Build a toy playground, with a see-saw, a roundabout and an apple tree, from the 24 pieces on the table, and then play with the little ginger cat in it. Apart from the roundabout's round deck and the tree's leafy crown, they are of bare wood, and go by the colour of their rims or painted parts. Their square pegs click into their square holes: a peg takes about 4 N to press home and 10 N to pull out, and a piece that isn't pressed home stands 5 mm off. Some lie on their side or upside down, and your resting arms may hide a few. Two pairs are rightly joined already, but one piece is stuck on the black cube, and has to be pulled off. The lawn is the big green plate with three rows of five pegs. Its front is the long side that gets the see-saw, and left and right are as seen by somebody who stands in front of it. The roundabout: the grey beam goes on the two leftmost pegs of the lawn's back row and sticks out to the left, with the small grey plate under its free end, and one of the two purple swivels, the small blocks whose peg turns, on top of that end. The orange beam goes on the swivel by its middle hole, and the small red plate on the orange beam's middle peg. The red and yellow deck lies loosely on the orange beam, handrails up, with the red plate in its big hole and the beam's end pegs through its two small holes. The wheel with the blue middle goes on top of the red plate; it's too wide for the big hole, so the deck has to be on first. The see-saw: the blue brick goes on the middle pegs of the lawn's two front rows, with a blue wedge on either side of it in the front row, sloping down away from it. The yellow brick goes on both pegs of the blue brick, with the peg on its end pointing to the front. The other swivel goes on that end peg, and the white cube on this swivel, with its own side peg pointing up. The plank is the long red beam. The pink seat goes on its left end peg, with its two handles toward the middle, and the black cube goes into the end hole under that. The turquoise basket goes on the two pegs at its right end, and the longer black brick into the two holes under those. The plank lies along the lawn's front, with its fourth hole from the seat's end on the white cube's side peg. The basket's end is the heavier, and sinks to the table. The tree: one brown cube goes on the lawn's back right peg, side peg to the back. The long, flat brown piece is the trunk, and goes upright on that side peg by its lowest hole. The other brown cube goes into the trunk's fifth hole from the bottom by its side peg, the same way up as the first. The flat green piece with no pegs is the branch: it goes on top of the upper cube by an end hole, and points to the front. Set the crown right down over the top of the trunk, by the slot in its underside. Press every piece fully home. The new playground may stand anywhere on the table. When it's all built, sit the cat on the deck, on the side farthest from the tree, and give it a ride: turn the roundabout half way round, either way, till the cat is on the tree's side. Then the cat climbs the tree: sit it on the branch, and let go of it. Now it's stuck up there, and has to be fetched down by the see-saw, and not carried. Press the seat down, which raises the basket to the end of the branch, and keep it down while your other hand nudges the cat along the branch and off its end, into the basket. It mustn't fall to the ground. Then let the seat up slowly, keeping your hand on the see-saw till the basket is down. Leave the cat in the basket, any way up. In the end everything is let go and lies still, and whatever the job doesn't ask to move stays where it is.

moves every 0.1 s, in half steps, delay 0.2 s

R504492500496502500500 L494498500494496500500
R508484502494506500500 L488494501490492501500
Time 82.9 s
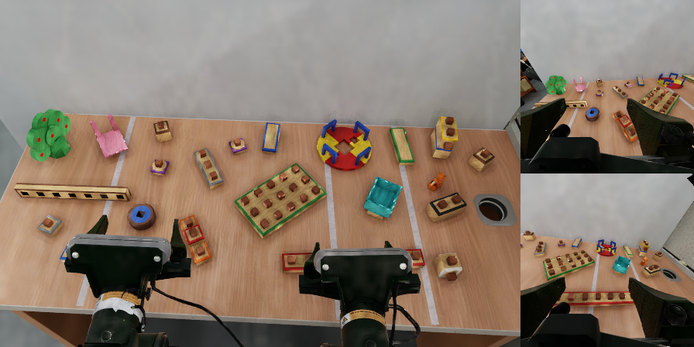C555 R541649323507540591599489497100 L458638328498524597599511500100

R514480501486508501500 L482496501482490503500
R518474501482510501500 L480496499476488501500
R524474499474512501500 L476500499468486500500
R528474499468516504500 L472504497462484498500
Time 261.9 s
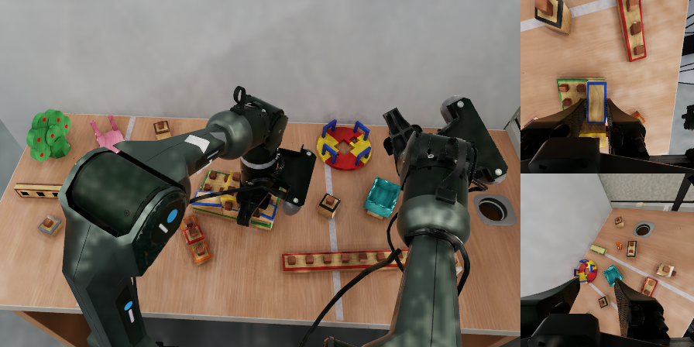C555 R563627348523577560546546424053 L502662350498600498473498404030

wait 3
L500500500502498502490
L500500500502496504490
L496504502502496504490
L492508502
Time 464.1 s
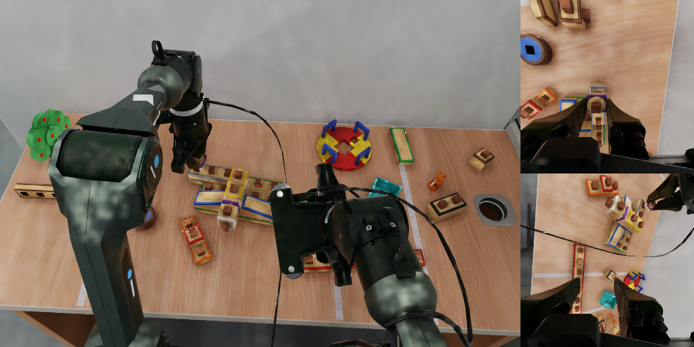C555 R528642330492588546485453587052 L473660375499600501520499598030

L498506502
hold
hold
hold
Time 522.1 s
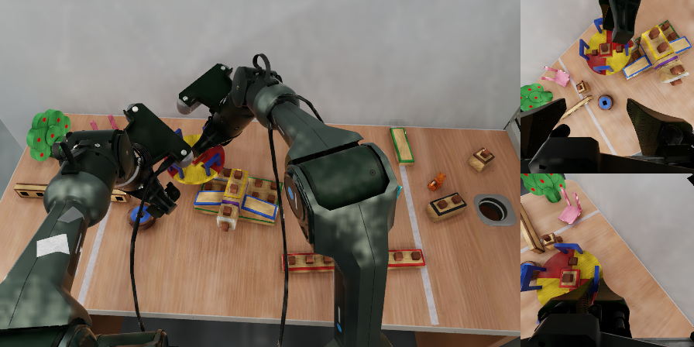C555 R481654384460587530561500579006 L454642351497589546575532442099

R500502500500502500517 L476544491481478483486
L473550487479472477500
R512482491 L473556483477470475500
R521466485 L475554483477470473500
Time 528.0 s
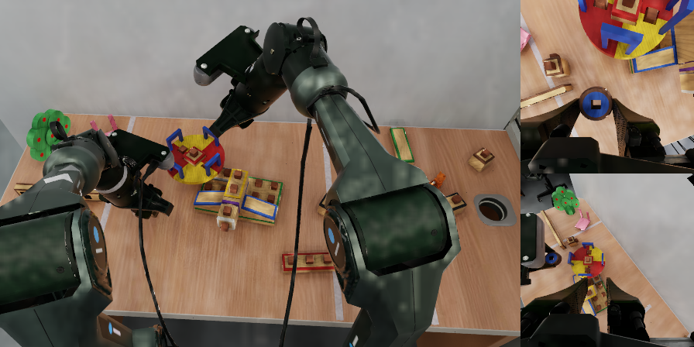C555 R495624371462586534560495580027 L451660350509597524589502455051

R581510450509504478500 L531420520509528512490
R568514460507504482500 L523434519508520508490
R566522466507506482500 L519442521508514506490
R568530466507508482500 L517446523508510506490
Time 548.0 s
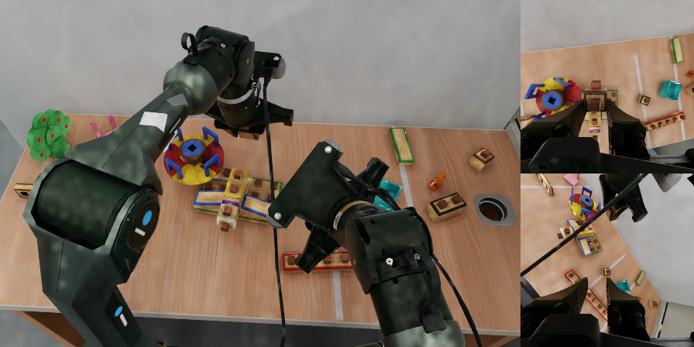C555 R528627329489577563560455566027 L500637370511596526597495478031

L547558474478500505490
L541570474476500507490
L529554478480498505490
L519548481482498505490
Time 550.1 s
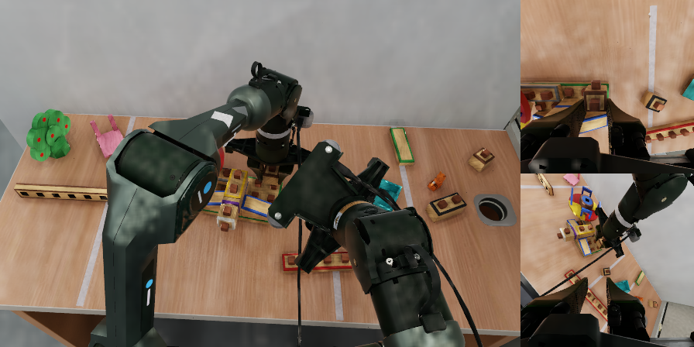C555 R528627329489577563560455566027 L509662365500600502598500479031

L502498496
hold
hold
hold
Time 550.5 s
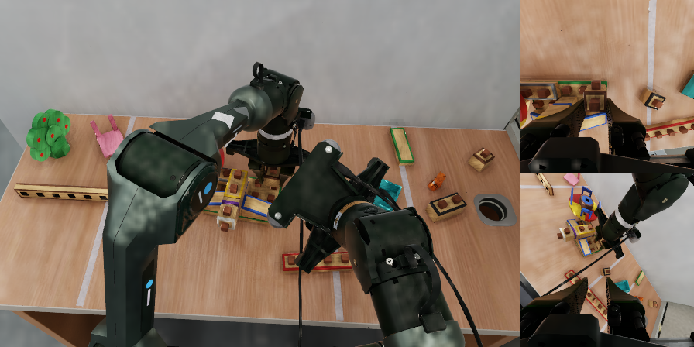C555 R528627329489577563560455566027 L509662364500600500598500479031

hold
L502500500
L504504498502498500490
L504508500
L504512500
L500512498
L500510500
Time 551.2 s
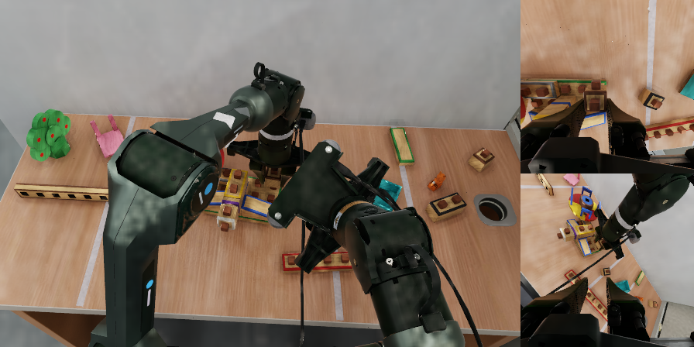C555 R528627329489577563560455566027 L510662364500600500598500480031

L500508500
L500508502
L500508502
L500508502
L500506502
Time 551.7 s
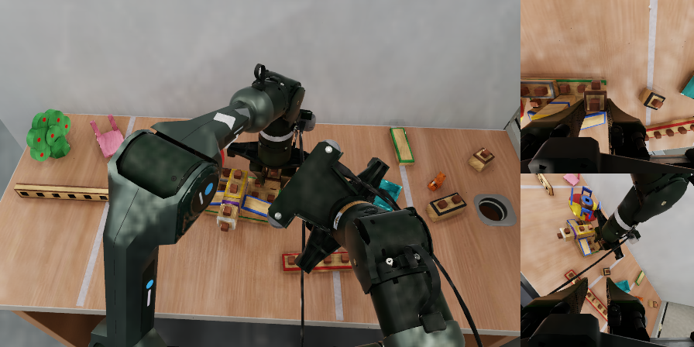C555 R528627329489577563560455566027 L510663363500600500598500480031

L500504500
hold
hold
hold
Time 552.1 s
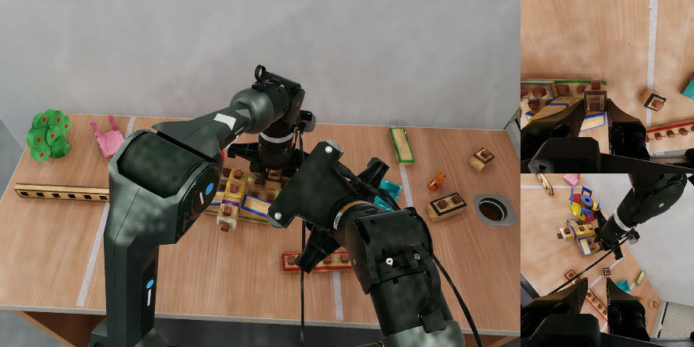C555 R528627329489577563560455566027 L510663363500600500598500480031

hold
L498502502
L498506504502500498490
L500506502
L498502502
L498502502
L498504502
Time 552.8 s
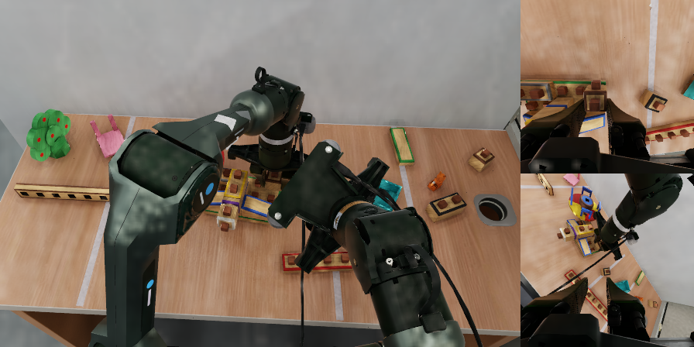C555 R528627329489577563560455566027 L510664364501600501598500480031

L498506502
L498508502
L498510502
L498516502
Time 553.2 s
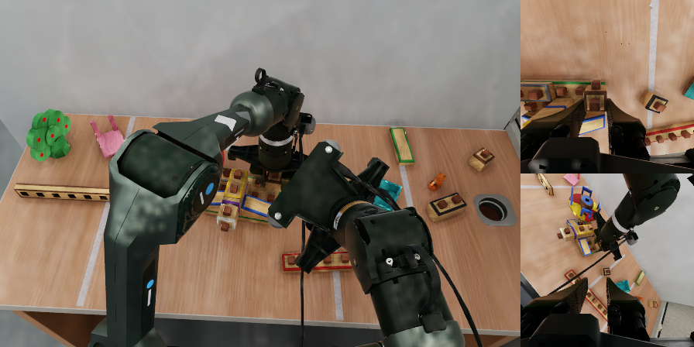C555 R528627329489577563560455566027 L510665364501600501598499480031

L498514502
L498514502
L500510500
L498504500
L498504500
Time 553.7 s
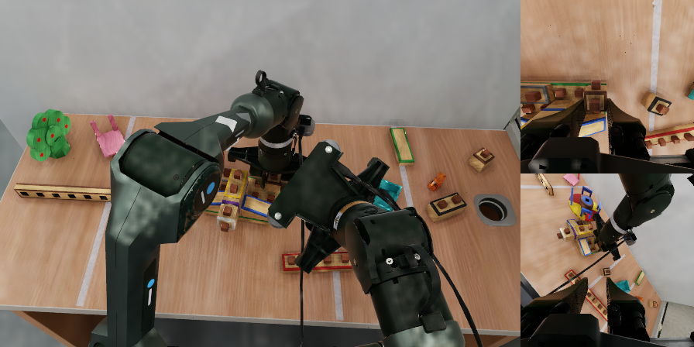C555 R528627329489577563560455566027 L510666364501600501598500480031

L498504500
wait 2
L498510496496500500490
L496518492494500502490
L495524490492500504490
L495530486490500505490
L493528486490498505490
L491526486490498505490
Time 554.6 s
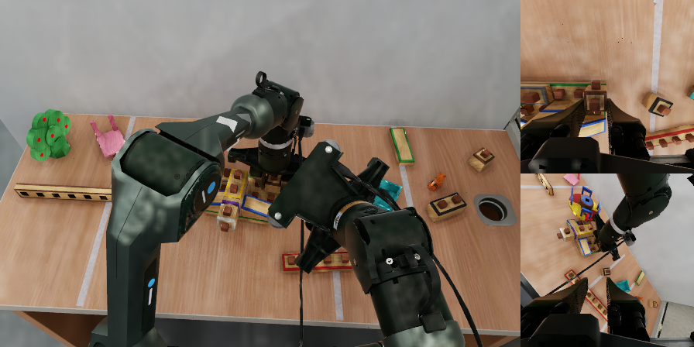C555 R528627329489577563560455566027 L510668364500600501598500480031

L491526486490498505490
L493526486490500505490
L493524486490500505490
L493524486490500505490
L498514492494500502490
L500502498498500500490
L500502500500500500490
L502504502
L502504500
L500504502
L500504502
L500504502
L500504500
L500504500
L500504502
L500504500
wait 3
R516488507508502494500
R533478514513504489500
R541466518517504485500
R541456520521502481500
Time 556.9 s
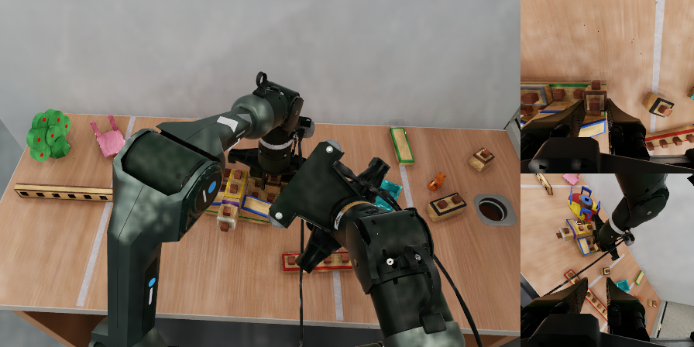C555 R530626329491576564560453564027 L510668364500600501598500480031

R535442518521500483500 L500500500
R531428516521500485500 L500498500
R527426513516500491500 L500498500500500500516
R518430509510500497500 L500498500500500500516
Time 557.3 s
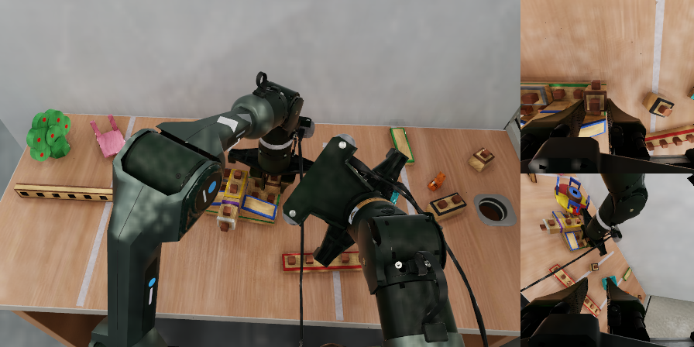C555 R536620332499571571556442559027 L510668364500600501598500480031

R510450505502502504500 L500498500500500500513
R504466506496504508500 L500490498
R513470513501510510500 L498470498
R521464521507516512500 L496450498
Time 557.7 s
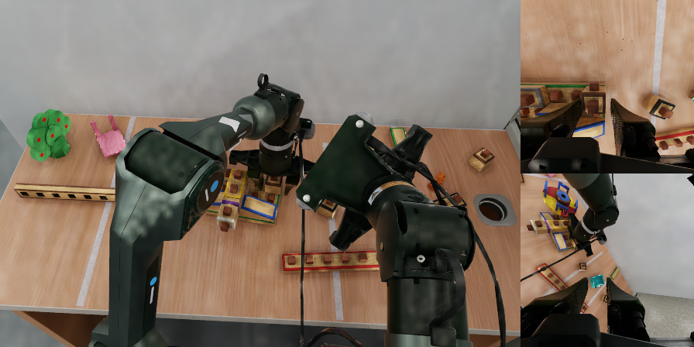C555 R539611333501568573556439556027 L510669364501600500598499480045

R527464523510516507500 L500442498504500498500
R529468521512516501500 L502436498508502498500
R545474520510518493500 L510434497514504495509
R561480519509520487500 L518434495518508493509
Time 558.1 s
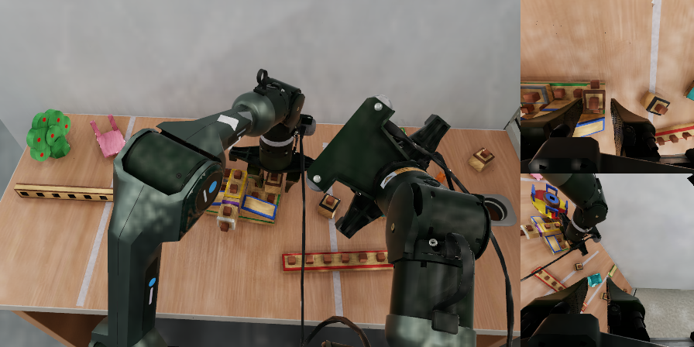C555 R543607334505566575563440549027 L510665364501600501598499480045

R579492514503524482500 L531438486520514493505
R587502509499522476500 L539444480520518493500
R586522499491520474500 L549458473520522495500
R584538492485516475500 L555468471520524495500
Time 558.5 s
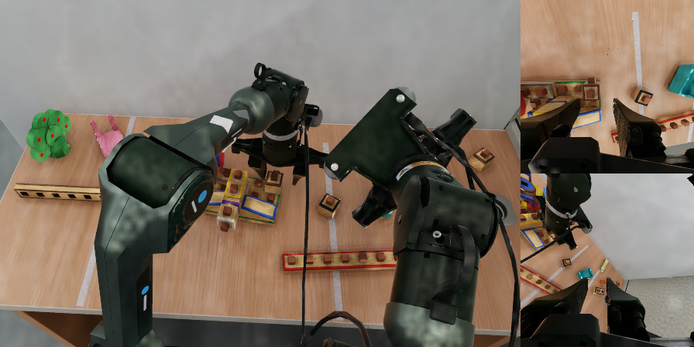C555 R553605336519563575563434540027 L514657362505600508597497475053

R566538491485512479500 L547476476518520495500
R559544487481508481500 L547484476516520495500
R561550481477508481500 L549490473516522495500
R559550481477506483500 L547492474516522495500
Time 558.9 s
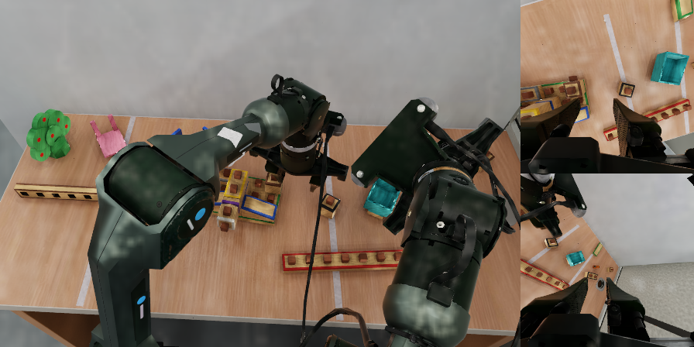C555 R564611334532566568558430541027 L522656358508599514593497464053

R553550481477504485500 L543496476514520495500
R545542486479502489500 L537496482512516497500
R539536488482500491500 L529496484510514497500
R534532492484500493500 L525496489510512497500
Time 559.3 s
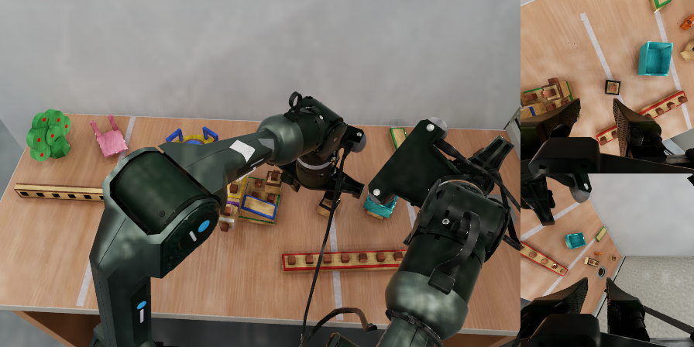C555 R573619330539571558554431548027 L529658354511598517589498454053

R526524495488500495500 L518498491508508498500
R522520497490500497500 L514500493506506498500
R520516497492500496500 L510502495506506500500
R520516499492500496500 L510502497504504500500
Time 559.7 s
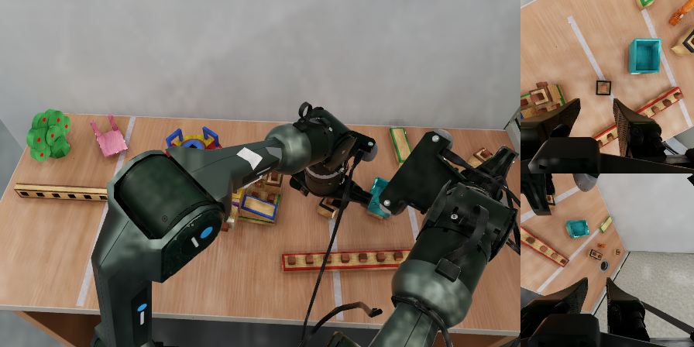C555 R577623328541574553552433553027 L533659352513597519586498450053

R520516499492500496500 L510502497504504500500
R520516499492500498500 L510502497504504498500
R520514499492500498500 L510502497504504498500
R514512499 L508500498504504500500
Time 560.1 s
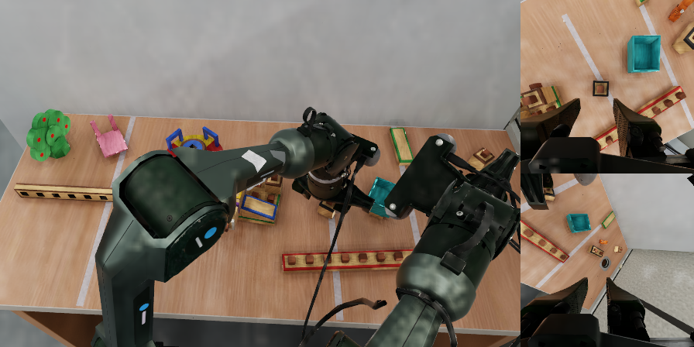C555 R579625328542576550551435556027 L534661352513597520585499448053

R508506502 L506496498
R506504504 L504492498
R504504504 L504490500
R504502504 L504490500
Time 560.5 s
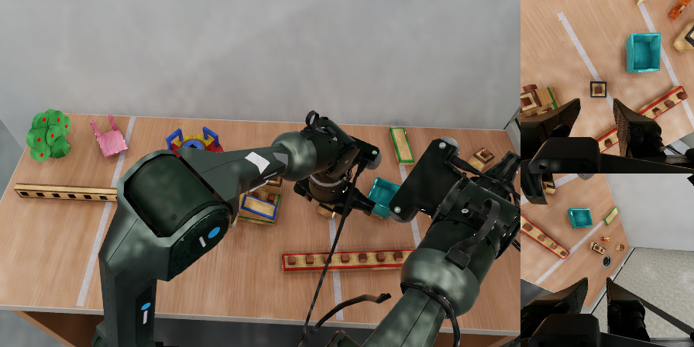C555 R580626327543577548551436557027 L534663351513597520585499447053

R504504504 L504490500
R504502504 L502490500
L502490500
L502492500
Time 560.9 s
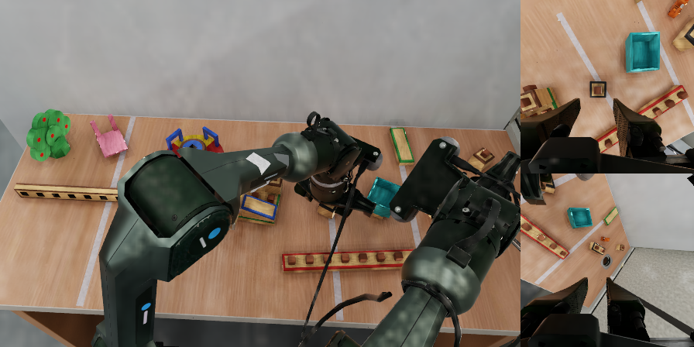C555 R581626328543577548551436557027 L534663351513597520585500447053

L500492500
L500492500
L500496500
hold
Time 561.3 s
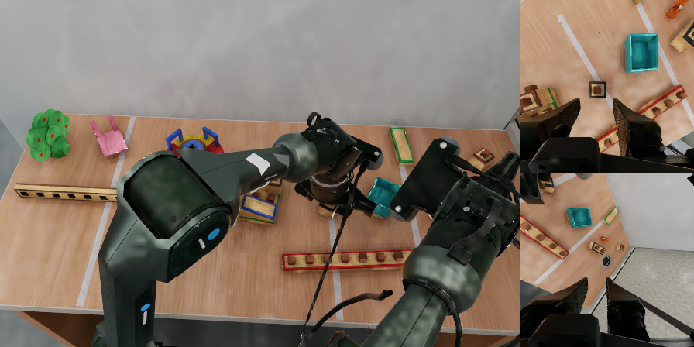C555 R581626328543577548551436557027 L535662351514597521585500447053

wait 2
L502516506
L503528510
L503532510
L501538510
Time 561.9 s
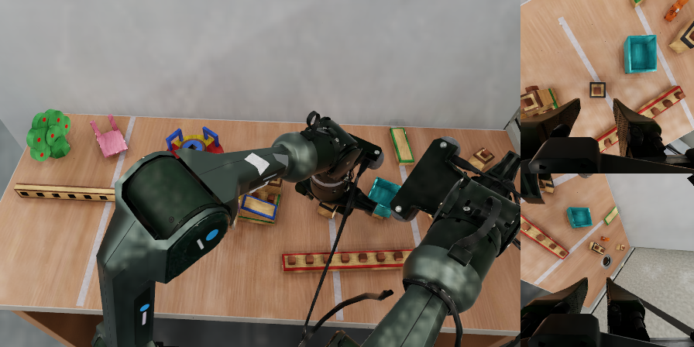C555 R581626328543577548551436557027 L535662352515597522584499446053

L498536508
L498532508
L498530508
L496526506
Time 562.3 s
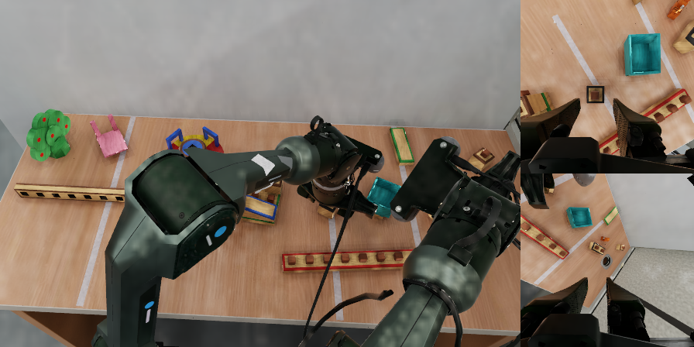C555 R581626328543577548551436557027 L536666353515597522584499446053

L496526506
L496528506
L496526506
L494522504
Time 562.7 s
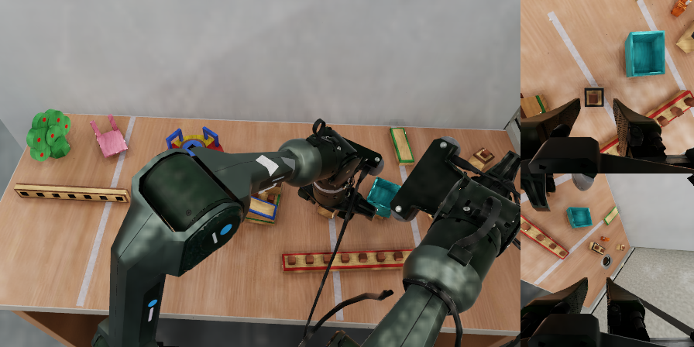C555 R581626328543577548551436557027 L537668353515596522584499446053

L494516504
L494514504500498502460
L494512504500498502460
L492512502498498502461
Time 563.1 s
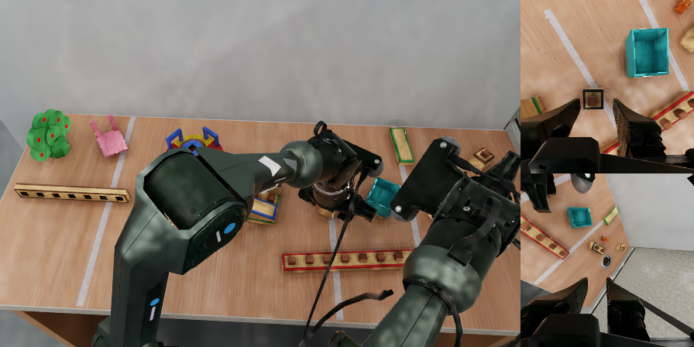C555 R581626328543577548551436557027 L537669353515596522584499446040

L494512502498500502471
L494510502498500502471
L494510502498500500471
L494510502
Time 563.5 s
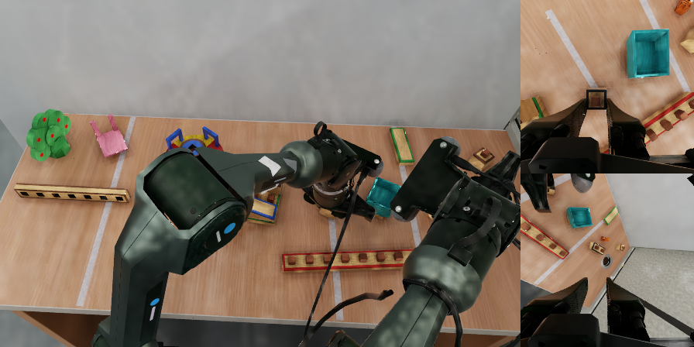C555 R581626328543577548551436557027 L537670353515596522584499446031

L496510502
L496510500
L496510500
L494510500
L494510500
L496508500
L496508500
L496508500
L496510500
L496508500
L496508500
L496510500
L494486500
L494464500500498500490
